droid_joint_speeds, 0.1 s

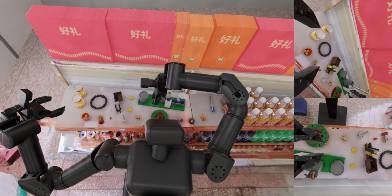R joints -131 -21 103 -106 -83 62 37, 387 36 166, 4 23 -97, 99 9 6, 31. L joints 40 54 97 -118 23 64 -94, 266 550 276, 71 -39 -58, -49 -87 -1, 103. Camera -167 46 1088, 53 3 -85, 8 -100 1

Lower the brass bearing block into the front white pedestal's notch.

[0.06, -0.03, 0.06, -0.13, -0.33, -0.25, -0.47, 0.70, 0.00, 0.00, 0.00, 0.00, 0.00, 0.00, 0.00, 0.00]
